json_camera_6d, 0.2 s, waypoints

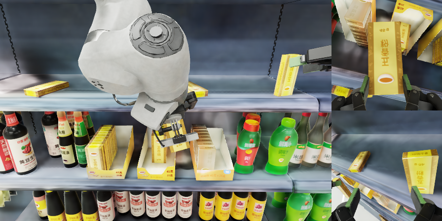R 359 -121 546, -62 6 79, 79 5 61, 86. L 15 13 577, 8 32 94, -96 27 -1, 56. Camera 520, 0 -93 -37
{"right": {"position": [0.359, -0.121, 0.546], "rotation": [0.002, -0.997, 0.073, 0.788, 0.046, 0.614], "gripper": 0.086}, "left": {"position": [0.015, 0.013, 0.577], "rotation": [0.262, 0.905, -0.334, -0.961, 0.275, -0.010], "gripper": 0.056}}

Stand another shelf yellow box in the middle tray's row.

{"right": {"position": [0.391, -0.132, 0.552], "rotation": [-0.059, -0.998, -0.023, 0.888, -0.063, 0.456], "gripper": 0.085}, "left": {"position": [-0.013, 0.057, 0.608], "rotation": [0.094, 0.964, -0.247, -0.994, 0.105, 0.033], "gripper": 0.043}}
